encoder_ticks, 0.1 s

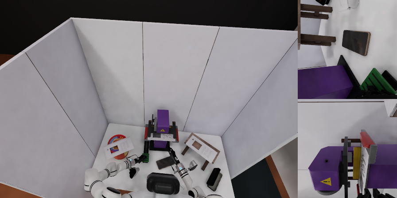R joints -4 104 -140 -89 49 -30 61, 403 -76 237, 88 48 0, 0 0 -100, 12. L joints -25 -91 153 59 -14 24 55, 391 104 56, 53 -67 -52, -32 40 -86, 0. Camera -96 63 1319, 68 3 -73, 6 -100 1
1999,3236,456,1034,2607,1703,2743,12,1763,1008,3794,2722,1893,2324,2671,0

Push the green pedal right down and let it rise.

1999,3236,456,1034,2607,1703,2744,12,1759,976,3802,2665,1898,2347,2675,0
